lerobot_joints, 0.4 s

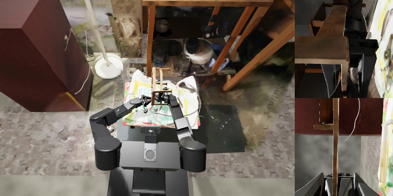R joints -31 7 19 -57 -106 4 62, 542 -14 162, 28 96 1, 0 1 -100, 39. L joints 45 -26 -77 69 -35 21 27, 499 -16 166, 31 -95 0, -1 0 -100, 3. Camera -136 12 1262, 51 1 -86, 3 -100 0
{"right_j1.pos": -31.2, "right_j2.pos": 6.8, "right_j3.pos": 19.2, "right_j4.pos": -57.3, "right_j5.pos": -105.7, "right_j6.pos": 4.4, "right_j7.pos": 61.9, "right_grip.pos": 39, "left_j1.pos": 45.4, "left_j2.pos": -25.8, "left_j3.pos": -76.9, "left_j4.pos": 68.5, "left_j5.pos": -34.9, "left_j6.pos": 20.6, "left_j7.pos": 26.9, "left_grip.pos": 3}

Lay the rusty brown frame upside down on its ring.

{"right_j1.pos": -31.0, "right_j2.pos": 6.8, "right_j3.pos": 19.2, "right_j4.pos": -58.6, "right_j5.pos": -105.7, "right_j6.pos": 3.0, "right_j7.pos": 61.5, "right_grip.pos": 0, "left_j1.pos": 45.4, "left_j2.pos": -25.8, "left_j3.pos": -76.9, "left_j4.pos": 68.5, "left_j5.pos": -34.9, "left_j6.pos": 20.6, "left_j7.pos": 26.9, "left_grip.pos": 0}
